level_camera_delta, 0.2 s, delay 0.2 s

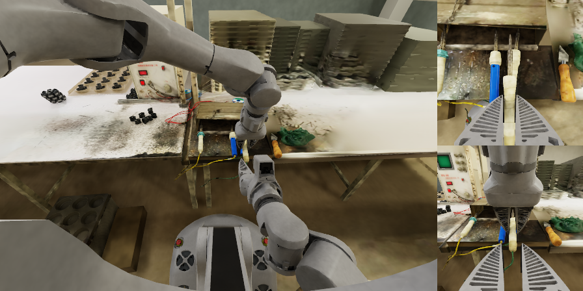R 106 466 431, -4 38 92, 100 0 5, 35. L 106 487 540, -1 93 37, 100 0 2, 22. Camera 544, 0 67 75, 100 0 0

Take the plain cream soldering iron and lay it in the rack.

R500507514501501500499 L500500500500500500478
